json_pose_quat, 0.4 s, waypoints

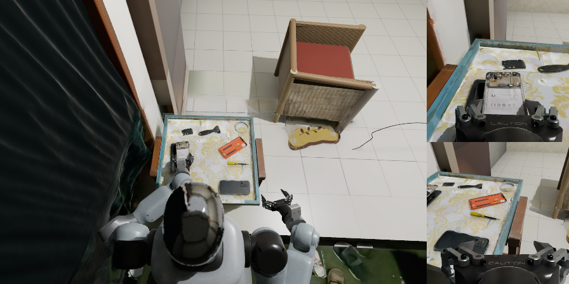R 295 -315 169, 78 23 -58, 27 -96 -2, 101. L 548 142 52, 81 12 -57, 14 -99 0, 75. Camera -92 -42 1332, 49 1 -87, 2 -100 0
{"right": {"position": [0.295, -0.315, 0.169], "rotation": [0.073, -0.882, -0.117, -0.451], "gripper": 0.101}, "left": {"position": [0.548, 0.142, 0.052], "rotation": [0.035, -0.884, -0.064, -0.462], "gripper": 0.075}}

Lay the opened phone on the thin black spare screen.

{"left": {"position": [0.542, 0.156, 0.044], "rotation": [0.035, -0.884, -0.066, -0.462], "gripper": 0.033}}
